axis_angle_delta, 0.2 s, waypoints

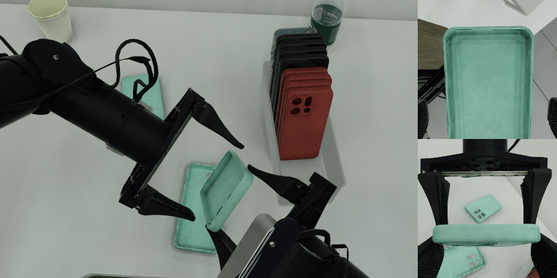R 199 -44 244, 69 60 -39, 71 -52 47, 73. L 246 -10 208, -20 -81 -55, 72 -50 47, 99. Camera 20 -28 691, 50 4 -86, 8 -100 0

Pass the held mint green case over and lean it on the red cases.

right position: 0.6 -0.4 0.2; rotation: 0.06 0.20 -0.98 1.9; gripper: 6.3
left position: 1.1 2.1 0.4; rotation: 0.68 -0.56 -0.47 6.8; gripper: 10.0
